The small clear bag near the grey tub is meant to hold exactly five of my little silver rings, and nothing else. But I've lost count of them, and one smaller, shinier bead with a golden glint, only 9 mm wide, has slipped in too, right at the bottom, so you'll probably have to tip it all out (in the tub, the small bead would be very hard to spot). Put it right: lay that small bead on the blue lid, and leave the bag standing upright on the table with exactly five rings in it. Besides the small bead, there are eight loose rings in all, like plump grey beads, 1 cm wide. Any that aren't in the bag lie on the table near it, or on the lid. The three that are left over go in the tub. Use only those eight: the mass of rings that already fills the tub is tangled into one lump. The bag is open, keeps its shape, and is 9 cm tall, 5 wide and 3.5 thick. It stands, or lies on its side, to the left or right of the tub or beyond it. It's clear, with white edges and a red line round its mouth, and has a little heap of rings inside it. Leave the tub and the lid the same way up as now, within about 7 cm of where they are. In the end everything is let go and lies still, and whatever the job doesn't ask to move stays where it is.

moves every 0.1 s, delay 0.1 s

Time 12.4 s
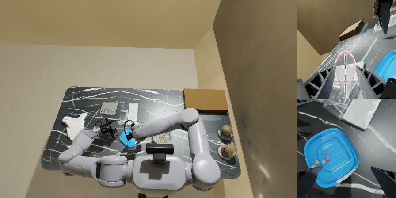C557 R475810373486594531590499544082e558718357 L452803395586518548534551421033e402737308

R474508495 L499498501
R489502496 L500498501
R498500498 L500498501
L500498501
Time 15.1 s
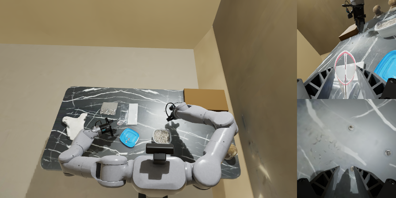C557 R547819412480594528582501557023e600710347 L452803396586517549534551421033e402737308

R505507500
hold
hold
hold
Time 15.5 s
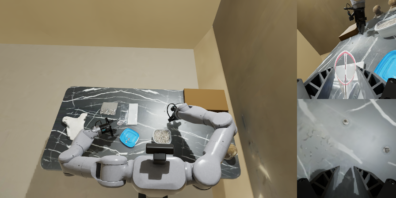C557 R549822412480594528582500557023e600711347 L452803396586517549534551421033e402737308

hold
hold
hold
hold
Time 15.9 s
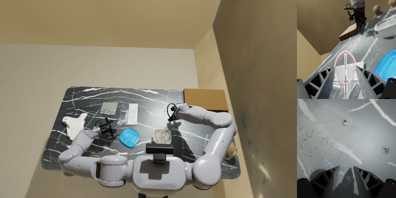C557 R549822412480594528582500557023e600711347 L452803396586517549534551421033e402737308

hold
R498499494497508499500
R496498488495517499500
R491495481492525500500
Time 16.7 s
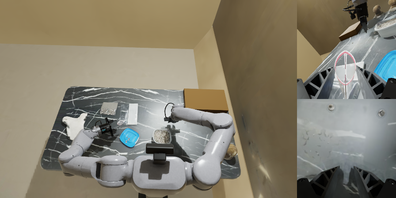C557 R547820402496598517600503505023e599714347 L452803396586517549534551421033e402737308

R488495477491529499500
R489505478493521499500
R490514480495513500500
R495511486497506500500e499515497
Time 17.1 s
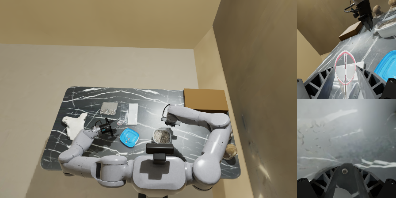C557 R542820393502600507595501468023e596717348 L452803396586517549534551421033e402737308

R498503495e501510497
hold
hold
R502499500
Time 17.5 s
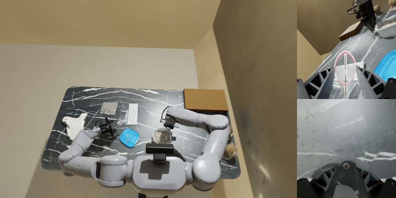C557 R541822391502600505594500466023e596720348 L452803396586517549534551421033e402737308

R502499500
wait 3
R499504500
R496509499
R496510499
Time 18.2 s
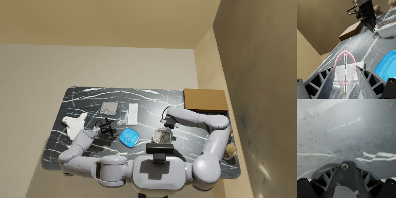C557 R541823391502600505594500465023e596720347 L452803396586517549534551421033e402737308

R497509498
R499506499e499511497
R499503499e500509497
R499502498
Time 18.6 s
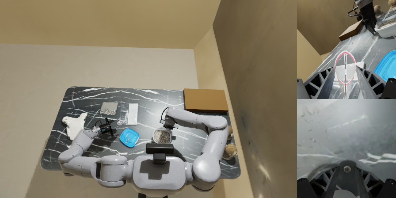C557 R540825391502600506594500466023e595723347 L452803396586517549534551421033e402737308

R500502499
R500502499
R500502499
R500502498
R500502498
R500501498499500500482
R500500498499500500482
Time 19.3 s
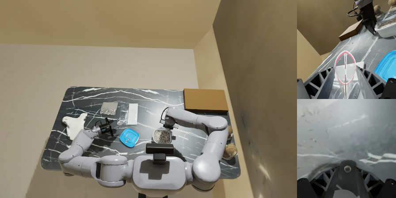C557 R540825391502600505594500466018e596723347 L452803396586517549534551421033e402737308

R500483499501498500492
R499467500502496500500
R492451503505493501500e516483495
R485444503507490502500e514482495
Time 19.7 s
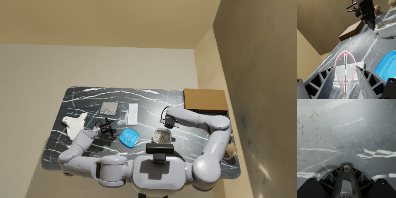C557 R540817390502600507595500470009e597720347 L452803396586517549534551421033e402737308

R463460500509487503492
R447477500510485502492
R435487494509483502492
R432488495509482502492
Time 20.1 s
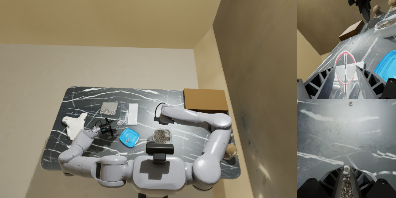C557 R525803391498598519599504488009e595716349 L452803396586517549534551421033e402737308

R432489495509482502492
R432489495509483502492
R433489494509483502492
R433489494509483502492
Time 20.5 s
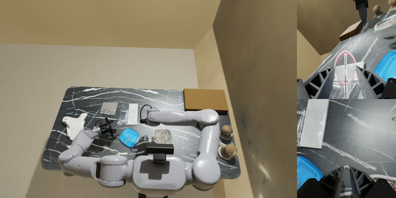C557 R500799391490595531599506512009e580716355 L452803396586517549534551421033e402737308

R433490494509483502492
R433490494509484501492
R434490494509484501492
R433489493509483502492
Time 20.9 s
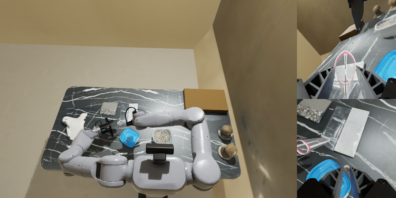C557 R474795391481590540594505535009e562716357 L452803396586517549534551421033e402737308

R440494494509484501492
R446498496508486501492
R467511500505490501492
R486522503503494501492
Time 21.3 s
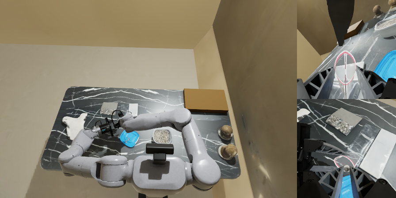C557 R452793391470584545584501554009e547716356 L452803396586517549534551421033e402737308

R498518503
R499507499
R498501498
R498500498
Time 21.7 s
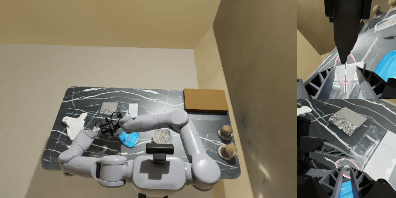C557 R450798392468583546582500557009e545718355 L452803396586517549534551421033e402737308

R498500498
R498500499
R498500499
R498500498
R498500498
R498500498
R498501498
R498501498
R499500498
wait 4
R499500500500500500515
R499500500500500500515
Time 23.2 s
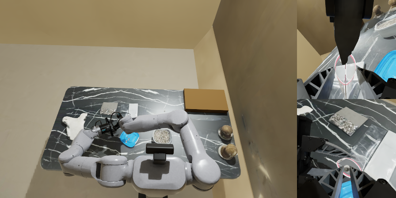C557 R450798392468583546582500557010e545718355 L452803396586517549534551421033e402737308

R499500500500500500511
hold
hold
hold
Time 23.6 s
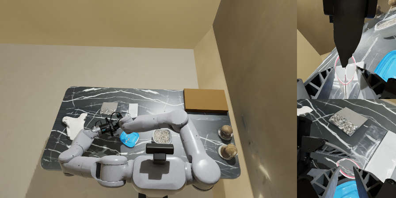C557 R450798392468583546582500557022e544718355 L452803396586517549534551421033e402737308

hold
R507489499499500499500
R513477498497500497500
R532484513497500498500
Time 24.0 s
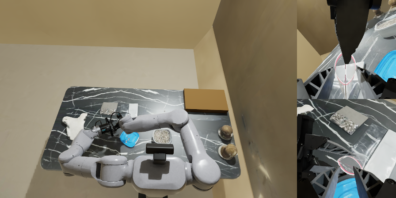C557 R451795391469584544582500557022e546717356 L452803396586517549534551421033e402737308

R547499526498501498500
R559510534498502497500
R558511532498501497500
R558511532498502497500
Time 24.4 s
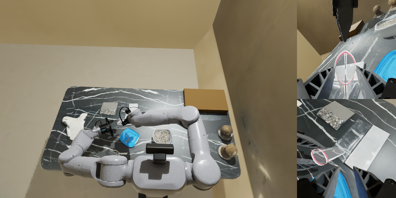C557 R468795398471587540581500558022e559713358 L452803396586517549534551421033e402737308

R558511532497502498500
R558511531497501498500
R559512532498502497500
R558512532498502497500
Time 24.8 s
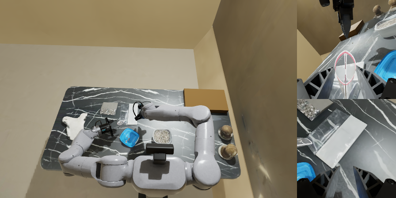C557 R490800408474590536581501558022e573711357 L452803396586517549534551421033e402737308

R558511531497502497500
R559511531498502497500
R558511531498502497500
R558512530497502497500
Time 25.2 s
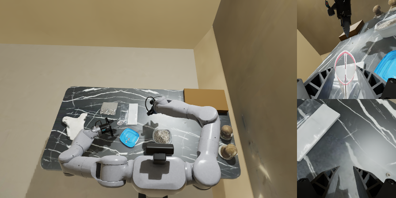C557 R512805419477592532581500558022e582710355 L452803396586517549534551421033e402737308

R558511531498502497500
R548518525498502498500
R538526519498502498500
R520533508
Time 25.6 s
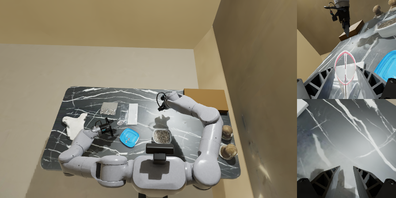C557 R532811429479593529582500557022e584712354 L452803396586517549534551421033e402737308

R506534502
R499523497
R500509497
hold
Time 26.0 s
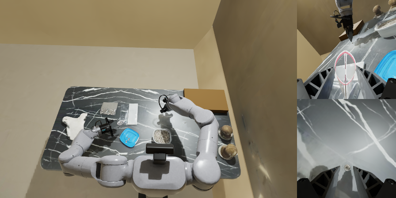C557 R535821430481594528583500556022e580718354 L452803396586517549534551421033e402737308

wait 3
R501505501
R502509501
R501511499
R500510498
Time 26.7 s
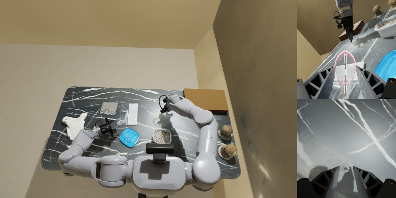C557 R536822431481594529583500556022e580719354 L452803396586517549534551421033e402737308

R499506499
R499503499
hold
hold
